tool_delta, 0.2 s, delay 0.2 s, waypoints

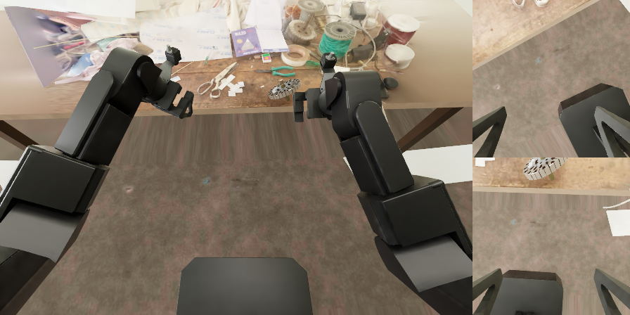R 201 417 371, -3 89 46, 100 0 6, 99. L -171 417 395, 15 94 32, 90 0 -44, 99. Base. Camera 600, -1 87 50, 100 1 0

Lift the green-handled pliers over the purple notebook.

R501499501500500501500 L500500500500500500500 B510500500
